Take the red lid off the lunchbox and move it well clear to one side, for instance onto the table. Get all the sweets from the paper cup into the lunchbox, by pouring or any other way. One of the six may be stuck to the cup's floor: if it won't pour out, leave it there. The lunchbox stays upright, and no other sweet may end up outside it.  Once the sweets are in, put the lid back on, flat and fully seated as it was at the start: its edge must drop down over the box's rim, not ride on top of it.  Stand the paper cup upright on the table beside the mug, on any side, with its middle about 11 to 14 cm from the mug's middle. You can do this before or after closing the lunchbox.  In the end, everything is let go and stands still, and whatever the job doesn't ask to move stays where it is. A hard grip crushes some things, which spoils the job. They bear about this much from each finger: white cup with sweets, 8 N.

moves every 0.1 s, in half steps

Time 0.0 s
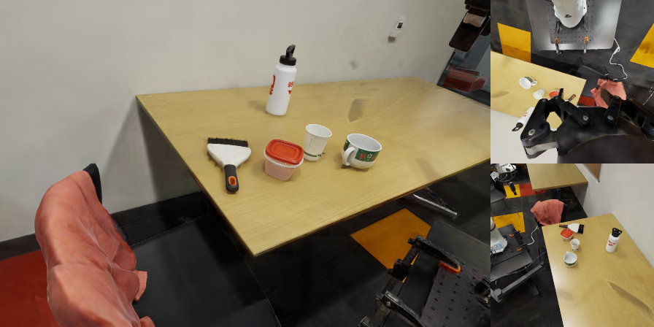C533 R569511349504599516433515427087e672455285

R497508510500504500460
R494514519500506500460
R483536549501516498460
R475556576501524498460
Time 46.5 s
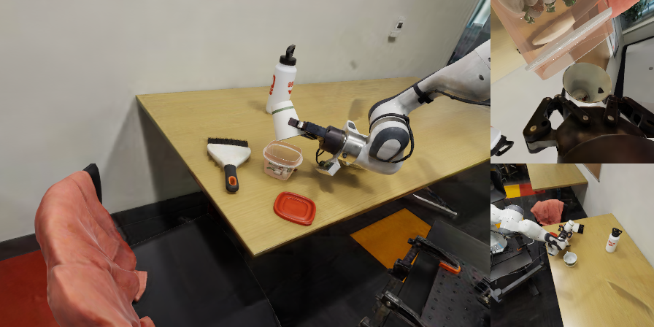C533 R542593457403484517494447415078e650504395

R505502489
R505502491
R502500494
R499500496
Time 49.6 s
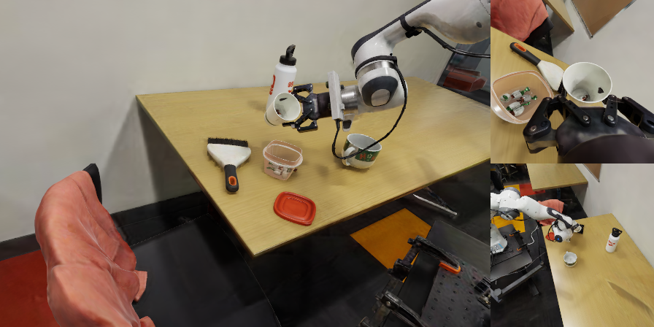C533 R539594472410541515480430569078e631484388

R503500497492504493500
R501500498492504493500
R501500498492504493500
R516498496490506493500
R529498494485508493500
R569492487477512493500
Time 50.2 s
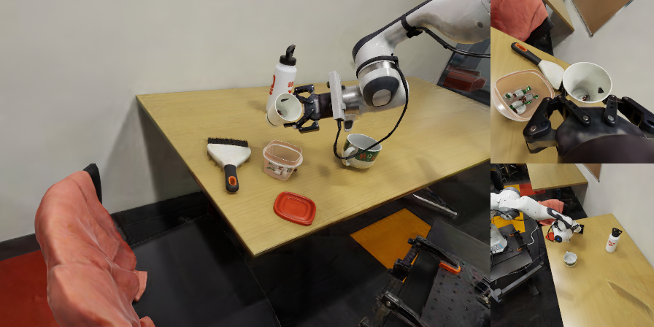C533 R541594472410542515480432570078e632483387

R602486479471516493500
R638480471464520493500
R662474463458522494500
R671474458456524495500
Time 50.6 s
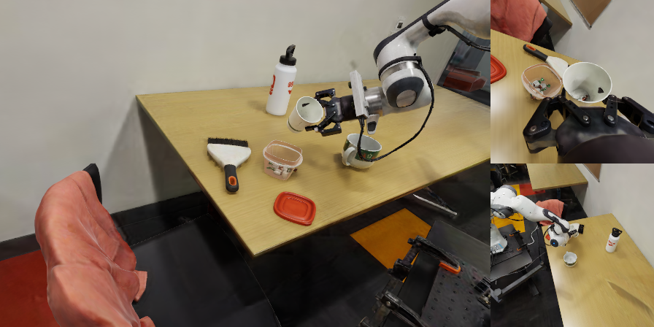C533 R561594471413547517485443581078e638477384

R671476453453526496500
R665480451453526496500
R661484450453526496500
R658486454453524496500
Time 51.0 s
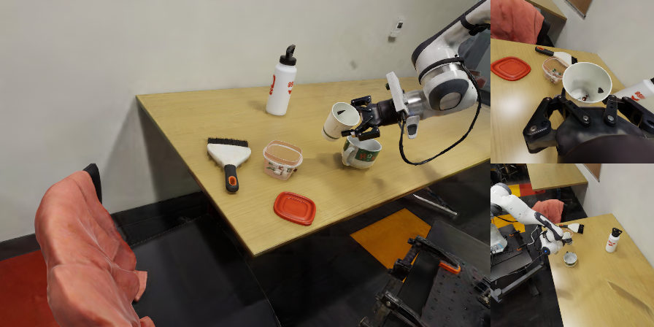C533 R588593466416551517494461592078e645470378

R657486455453524496500
R656488459453526496500
R656488461453526496500
R648494465455526497500
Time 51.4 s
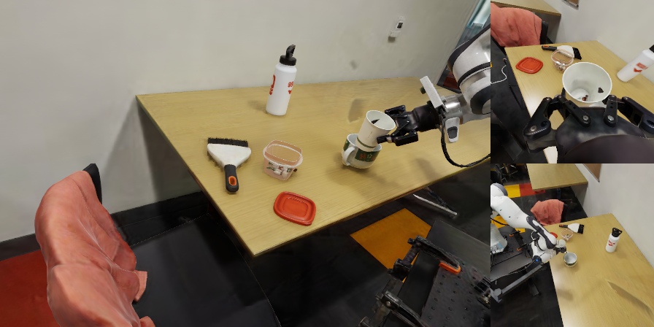C533 R614593461419556515505480598078e651467374

R641500467457524496500
R612532475463520497500
R586562484470518497500
R545592495479512500500
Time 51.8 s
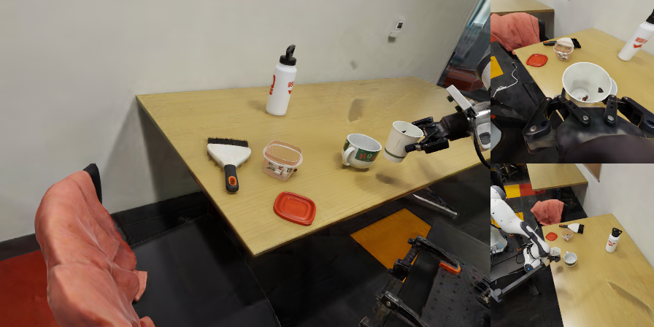C533 R633597455421560515514494599078e656467373

R517614505485506500500
R500614513489504501500
R496608522494502498500
R498586527
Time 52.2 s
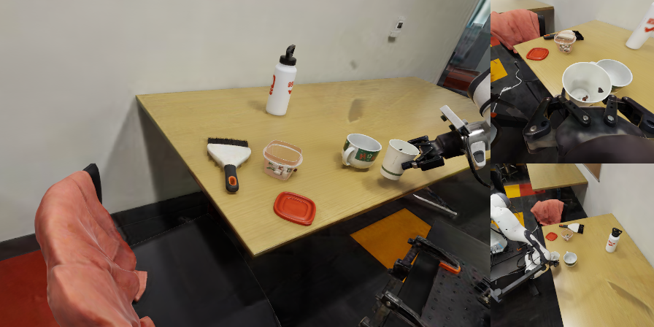C533 R634611452420559512515500599078e659475379

R497566530
R495550530
R495540530
R494534527
